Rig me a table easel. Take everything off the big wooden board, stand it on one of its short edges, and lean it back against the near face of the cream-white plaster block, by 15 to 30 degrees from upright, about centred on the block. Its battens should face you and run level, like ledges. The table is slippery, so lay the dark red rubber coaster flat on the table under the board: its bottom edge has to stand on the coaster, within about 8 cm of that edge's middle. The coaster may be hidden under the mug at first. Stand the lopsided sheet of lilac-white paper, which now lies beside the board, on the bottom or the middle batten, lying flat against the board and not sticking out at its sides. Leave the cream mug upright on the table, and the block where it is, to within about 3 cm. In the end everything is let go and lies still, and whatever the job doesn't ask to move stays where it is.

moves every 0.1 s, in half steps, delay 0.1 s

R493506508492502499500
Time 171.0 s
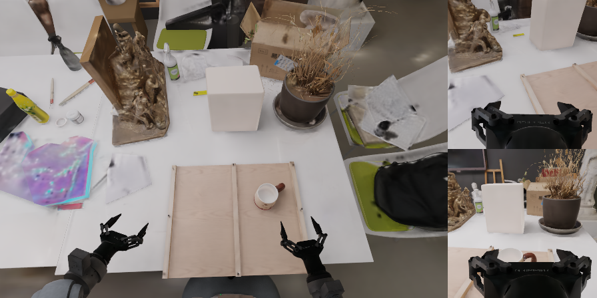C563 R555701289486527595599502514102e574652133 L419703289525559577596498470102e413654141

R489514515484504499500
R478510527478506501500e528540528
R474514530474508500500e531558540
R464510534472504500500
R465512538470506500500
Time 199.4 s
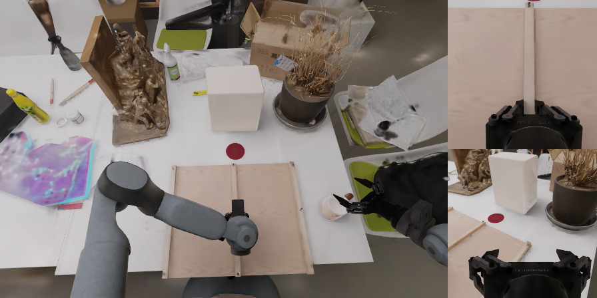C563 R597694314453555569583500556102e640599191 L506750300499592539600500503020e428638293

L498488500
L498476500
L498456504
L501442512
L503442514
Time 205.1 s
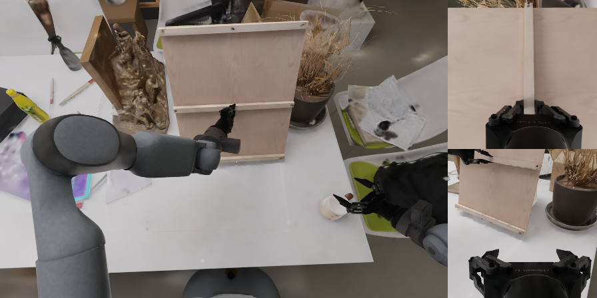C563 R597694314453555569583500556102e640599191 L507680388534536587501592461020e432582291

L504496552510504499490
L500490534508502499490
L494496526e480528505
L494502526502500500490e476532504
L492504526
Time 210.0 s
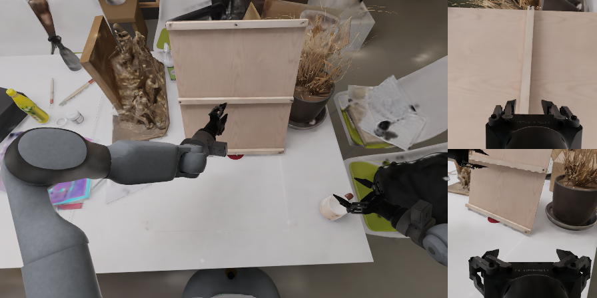C563 R597694314453555569583500556102e640599191 L496682386536533587508592462048e413592289

L446524466493490485500
L442526472493488483500
L434530473493486483500
L463518481497492490500e461528483
L461518483497490490500e459530479
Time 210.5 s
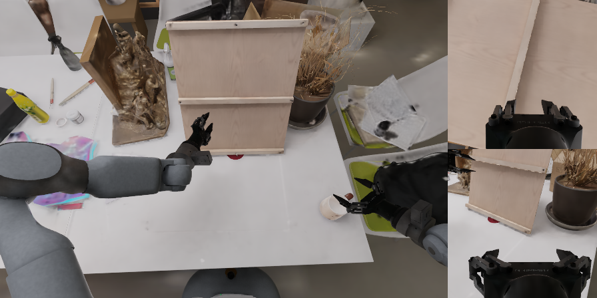C563 R597694314453555569583500556102e640599191 L481688379530534589523588459048e400597284

L453518481497488484500
L437526476495486482500
L461518483495492490500
L461516483497492490500
L449518481497488484500
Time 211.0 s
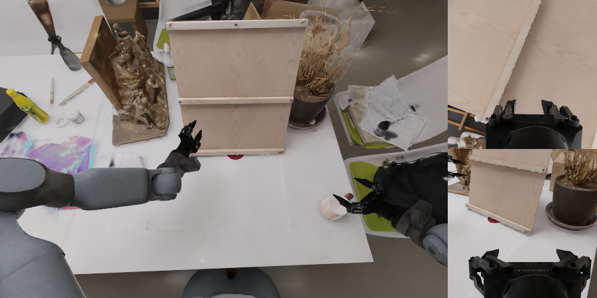C563 R597694314453555569583500556102e640599191 L470693375526534591537583458048e391603278

L434530475493484483500e449536458
L461518483495490490500e466526470
L463514485497492490500
L451516481497490486500
L432528475495486484500
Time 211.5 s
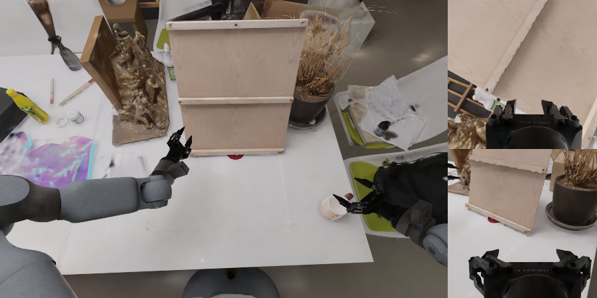C563 R597694314453555569583500556102e640599191 L457698370520535591550576459048e382609271

L459518483497490488500
L461516485497490490495e474520468
L451520481497488486495e467524458
L434528475495486484500
L461516485497492490500
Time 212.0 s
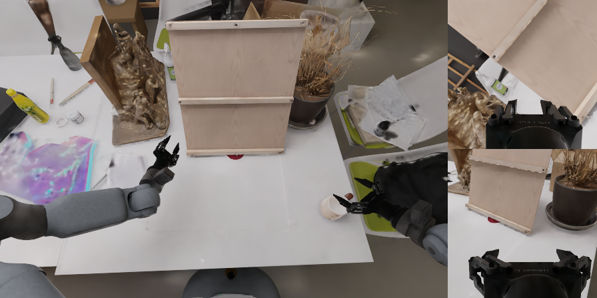C563 R597694314453555569583500556102e640599191 L443704365515537592563568463044e375613262

L461514487497490488500
L449520483495488484500
L432530475493486483500
L457516487497490492500
L457518485497490492500e482514467
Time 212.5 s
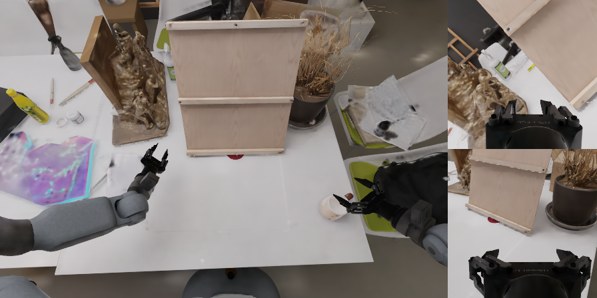C563 R597694314453555569583500556102e640599191 L432709360511539591574558466043e370615254

L447520482497488486500e479516454
L429528477495484484500
L457514489497490490500
L459512489497492490500
L447518484497488486500
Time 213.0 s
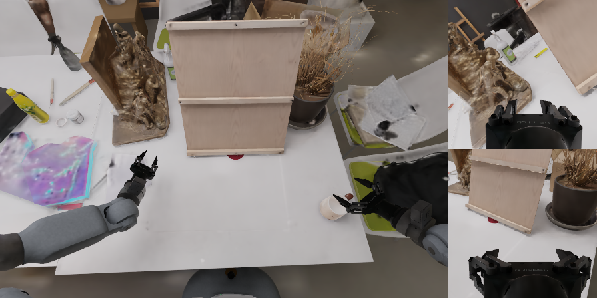C563 R597694314453555569583500556102e640599191 L420715356506542591582550472043e366617246

L427528479495484484500
L455518485497490490500
L453516487497490492500
L447520482497488486500
L427528477495484484500e489508459
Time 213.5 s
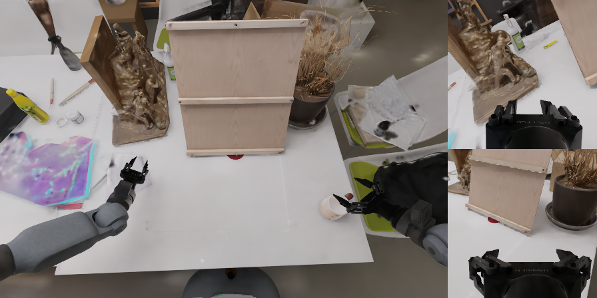C563 R597694314453555569583500556102e640599191 L409720352503545589590538478043e363618239

L453518485497490492500e492508471
L453514489499490492500
L447518486497488486500
L425526477495484486500
L453514487497490492500
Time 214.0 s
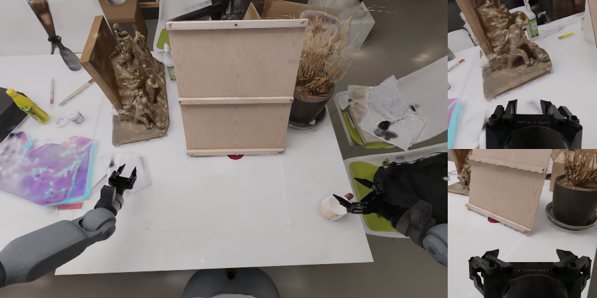C563 R597694314453555569583500556102e640599191 L395726346499548587596526487043e361618232

L455516487497492490500
L445522482495488486500
L421526479495484486500
L453516487499490492500
L453514487498490494495
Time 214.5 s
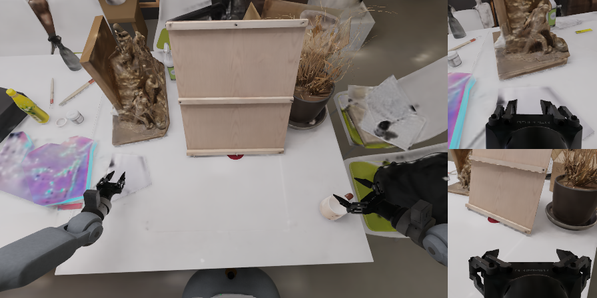C563 R597694314453555569583500556102e640599191 L381732341496553585599513497043e360618227

L453518485497490490495
L447518484497490490500
L455514487497492492500
L470508492498494496500
L474506494498494498500
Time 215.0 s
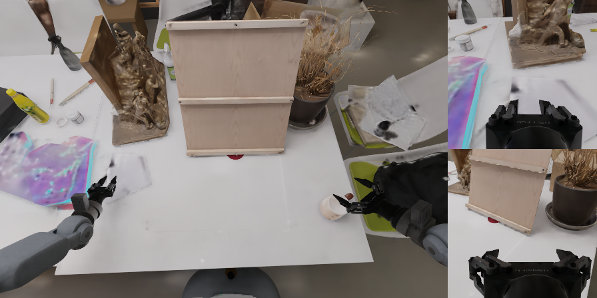C563 R597694314453555569583500556102e640599191 L371736338494556583600504504039e360617226

L480506495498496496500
L478506495500496496500
L478506495
L484506495498498498500
L486504497498498498500
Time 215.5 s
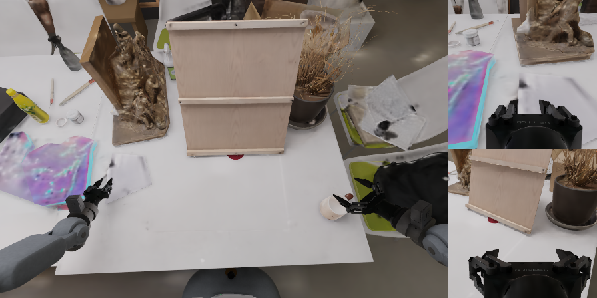C563 R597694314453555569583500556102e640599191 L367738336494557582600501507039e360617225

L486502499500496498500
L484500499
L490502499500498498500e499504492
L492500499
L494498502
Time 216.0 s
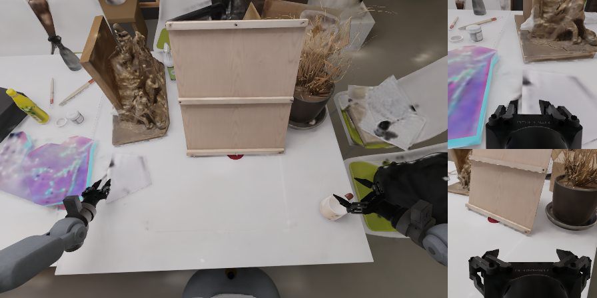C563 R597694314453555569583500556102e640599191 L365739335493558581600499509039e360618225

L496498502
hold
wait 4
L497510516
L494520530
L494528536
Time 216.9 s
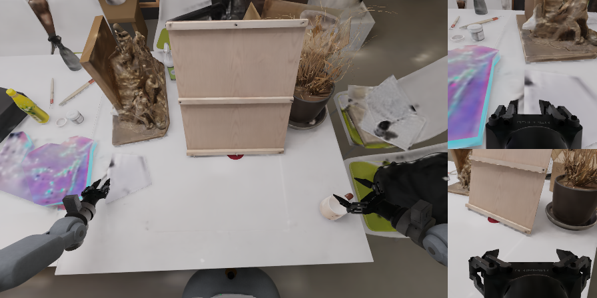C563 R597694314453555569583500556102e640599191 L364740337493558581600499509039e360619226

L490534531
L491534519
L493532510
L496528502
L500522500
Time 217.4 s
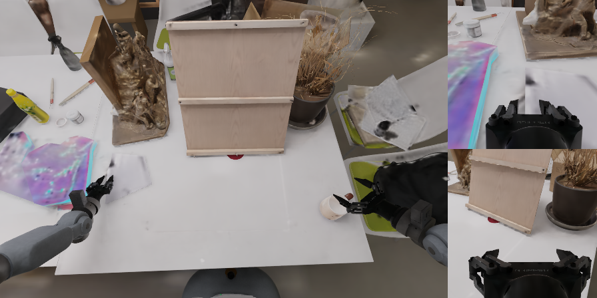C563 R597694314453555569583500556102e640599191 L362748343493557582600499509039e363624235

L498512498
L498506498
L500502500500500500461
L502502500500502500461
L504502500500502500473
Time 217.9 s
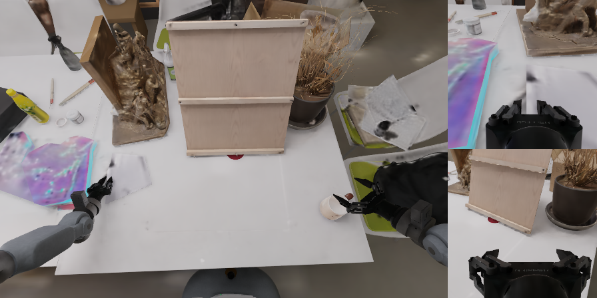C563 R597694314453555569583500556102e640599191 L362750343493557582600499509018e363625237

L502502500500500500491
L502500500500500500491
L500500498500500500491
L504484498
L508466501
L512446503
L518436505
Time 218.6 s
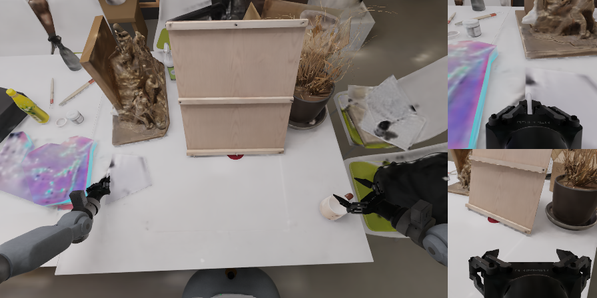C563 R597694314453555569583500556102e640599191 L363747342493558581600500509009e363624235

L522432505
L522432505
L520440505
L516448505
L510470503
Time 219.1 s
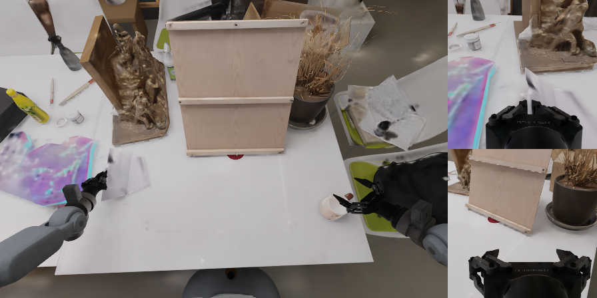C563 R597694314453555569583500556102e640599191 L366731343493558581600500509009e360617224

L504488502
hold
hold
hold
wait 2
L516476503502506504491
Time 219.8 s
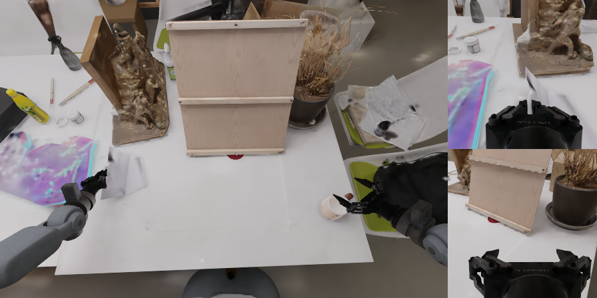C563 R597694314453555569583500556102e640599191 L367729343493557582600499509009e359616221

L532456502504512506491
L552434506507518509491
L564424504507522511491
L574412505509526511491
L580404505509528511491
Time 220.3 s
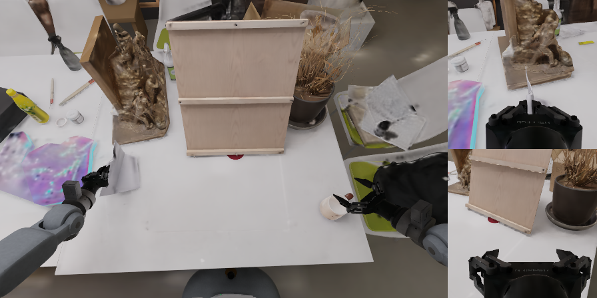C563 R597694314453555569583500556102e640599191 L376718343499555584600507497009e359614214

L586412506509528513491
L590420508509530513491
L586444504509528513491
L574460505509524511491
L564476502505520508491
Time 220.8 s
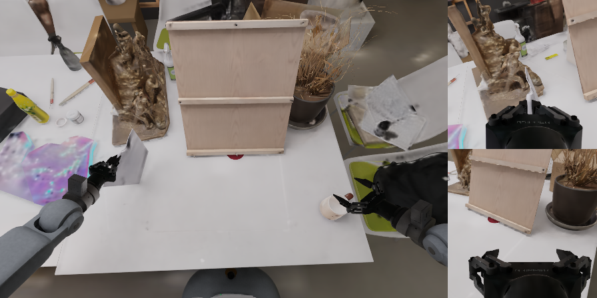C563 R597694314453555569583500556102e640599191 L395698345514549586594520473009e359613206

L568484505505522510491e499494520
L576488505507526513491e498496528
L574496503507524511491
L570496503507522511491
L574496503505524510491
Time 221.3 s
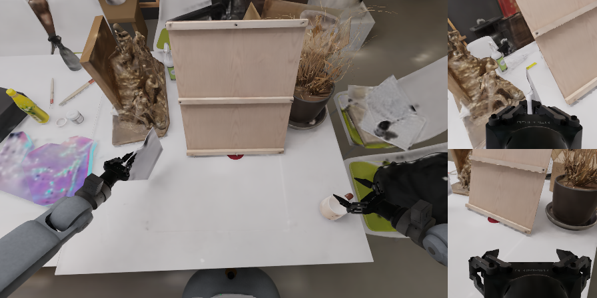C563 R597694314453555569583500556102e640599191 L414694346527545585583533455009e359613210

L570496503505524510491
L568496505507524511491
L574496505507524511491
L570494505505522510491
L570494505505522510491
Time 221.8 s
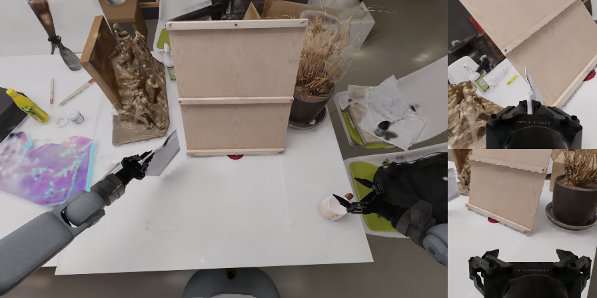C563 R597694314453555569583500556102e640599191 L431693347540544580568544442009e359615218

L574494505507524513491
L570496503507524511491
L568494505507524511491
L570494505507524513491
L566492506507522511491
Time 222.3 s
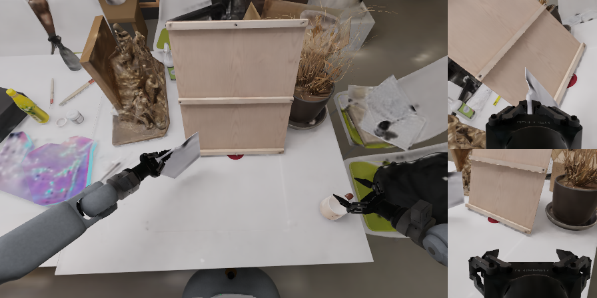C563 R597694314453555569583500556102e640599191 L449692347552544573549555432009e360618226

L566494506507522511491e510524535
L570496507507524513491e511528539
L566498506505522510491
L561498512505522510491
L563496520507524513491
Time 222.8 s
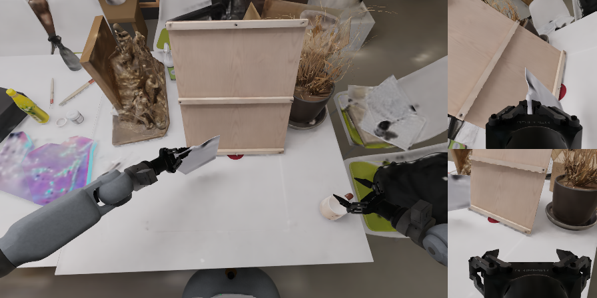C563 R597694314453555569583500556102e640599191 L466691348561546564528563428009e363623237

L561492524507522513491
L558492530507520511491
L558492538507522513491
L557492540507522513491e534524560
L553490548507520511491e538524559
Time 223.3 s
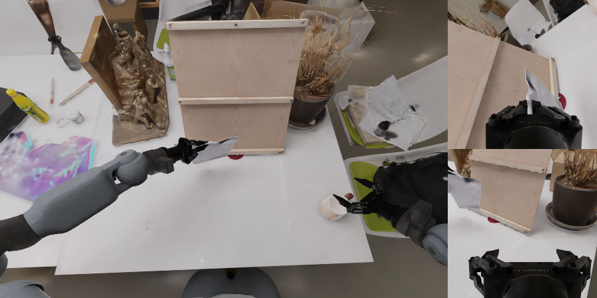C563 R597694314453555569583500556102e640599191 L483690354568550553505569428009e370626251

L553494548505520510491
L551494552507520511491
L530492538506512506491
L525502540503512508491
L537504549505516510491
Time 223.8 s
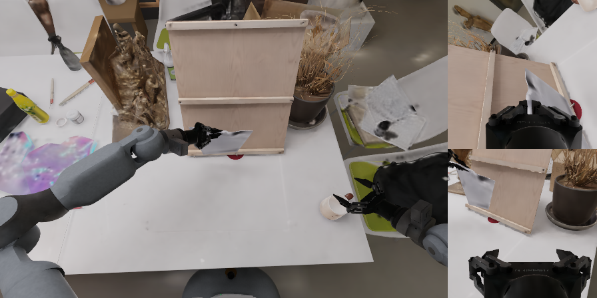C563 R597694314453555569583500556102e640599191 L495688364572553544488573433009e380629266

L545498553505518508491
L530512560503514508491
L521524568503510508491e561520548
L514522557502506506491e550522535
L504528552
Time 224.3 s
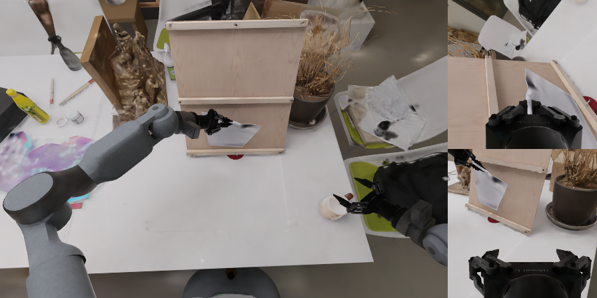C563 R597694314453555569583500556102e640599191 L505690377574556536473574439009e393631278

L499536550500500502491
L497540542
L494524526
L495520518
L499522516
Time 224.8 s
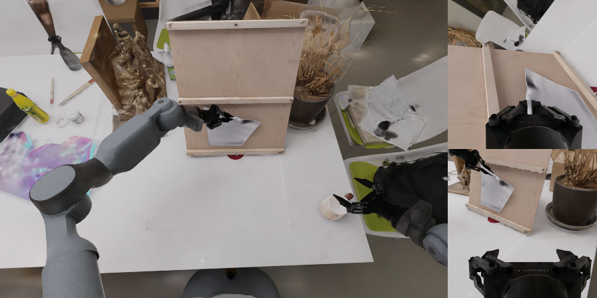C563 R597694314453555569583500556102e640599191 L505697386574557536472574439009e401634283

L501526514
L497524512
L497518510
L500516504
L500516502
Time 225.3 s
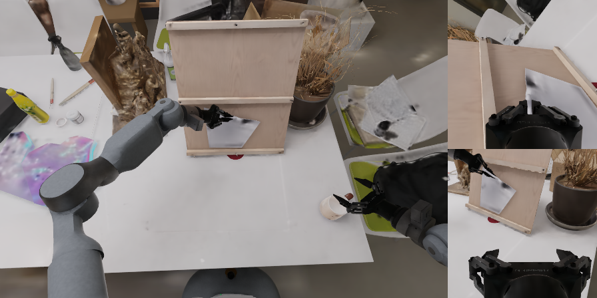C563 R597694314453555569583500556102e640599191 L505701389574557536472574439009e404636285

L500516500
L500516500
L500514500
L502510500
L502506498
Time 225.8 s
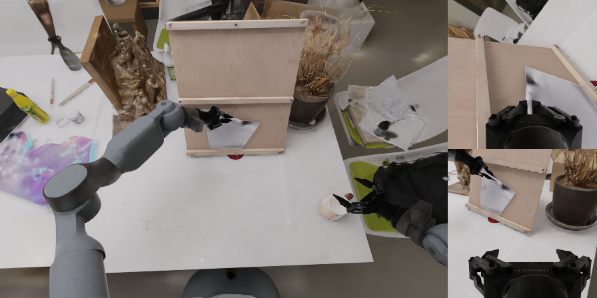C563 R597694314453555569583500556102e640599191 L505704389574557536472574439009e405637285

L502504498
L500504498
L500504498
L500504498
hold
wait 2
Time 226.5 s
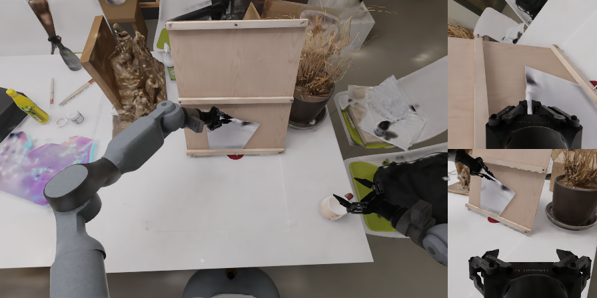C563 R597694314453555569583500556102e640599191 L505704389574557536472574439009e405637285

hold
L500500500502500500517
L500500500502500500517
L500500498500500500514
L498500502500500500505
hold
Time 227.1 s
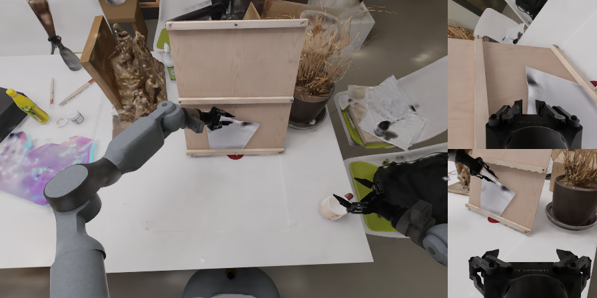C563 R597694314453555569583500556102e640599191 L506704389574557536472574439025e405637285

hold
hold
L499490480
L497478460
L490462441500502500517
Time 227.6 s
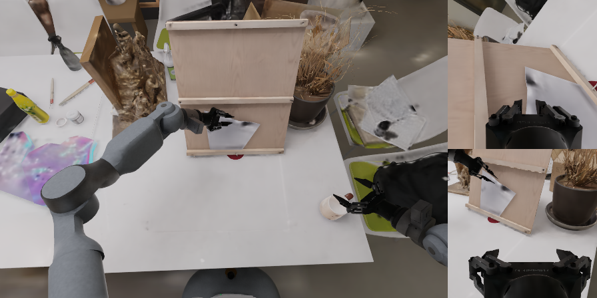C563 R597694314453555569583500556102e640599191 L504704387573557537472574439025e402636283

L491448431500502498517
L481434429500502498536
L475428424500504498527
L473426432502502498539e440484446
L472432436502502500527e446490446
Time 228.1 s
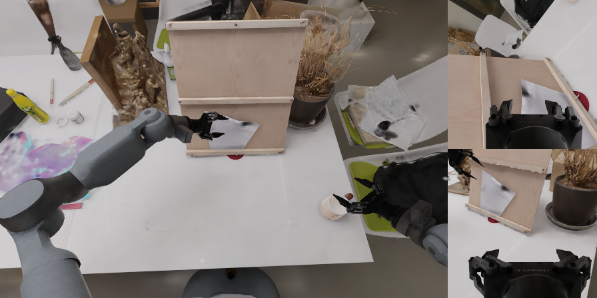C563 R597694314453555569583500556102e640599191 L497690371574557536473574438066e387631273

L482446445502502500531
L483454455500502500519
L494474474500502500511
L498486494
L502496500
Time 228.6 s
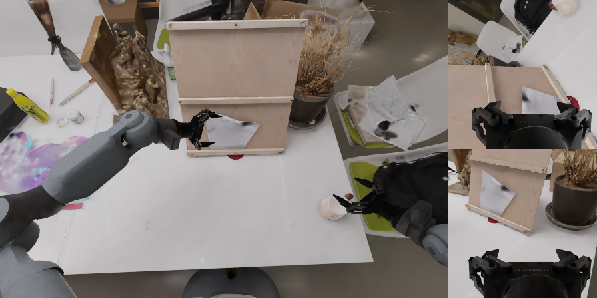C563 R597694314453555569583500556102e640599191 L492680361574557536472574439101e378628264

hold
hold
hold
hold
hold
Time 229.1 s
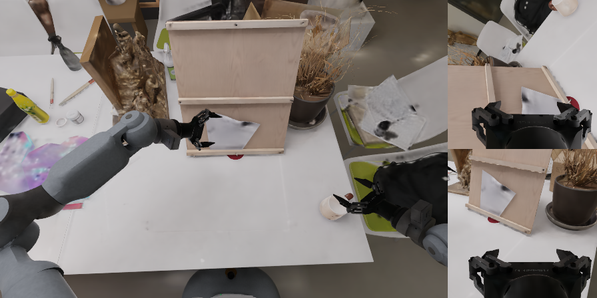C563 R597694314453555569583500556102e640599191 L492680360574557536472574439101e378628264

hold
hold
hold
hold
hold
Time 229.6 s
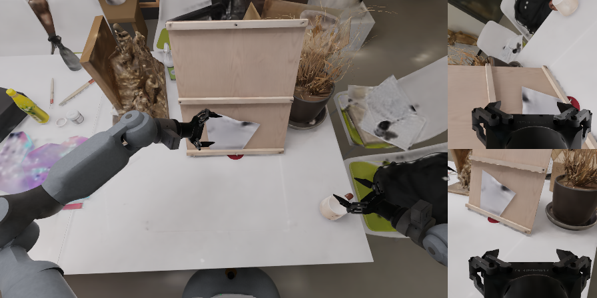C563 R597694314453555569583500556102e640599191 L492680361574557536472574439101e378628264

hold
hold
hold
hold
hold
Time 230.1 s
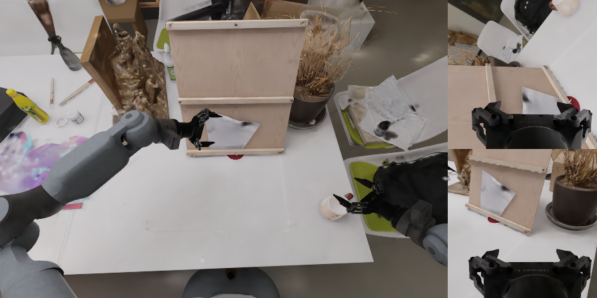C563 R597694314453555569583500556102e640599191 L492680361574557536472574439101e378628264

done
